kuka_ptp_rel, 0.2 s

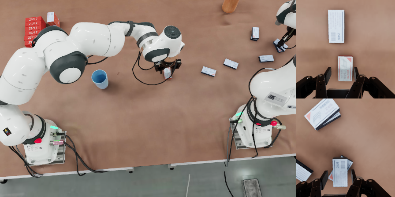R joints -28 18 -5 -138 4 155 -75, 413 -797 45, 0 0 -100, 64 -77 0, 58. L joints -57 50 -12 -84 12 131 -76, 291 -128 31, 0 0 -100, 5 -100 0, 59. Camera -277 4 1184, 34 -2 -94, -8 -100 -1

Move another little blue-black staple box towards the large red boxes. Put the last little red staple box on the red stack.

R: PTP_REL {A1 -0.09, A2 0.63, A3 0.01, A4 -0.16, A5 0.15, A6 1.01, A7 0.01}
R: GRIP(58.3)
L: PTP_REL {A1 -0.25, A2 0.84, A3 0.08, A4 0.75, A5 0.09, A6 0.11, A7 -0.15}
L: GRIP(58.4)
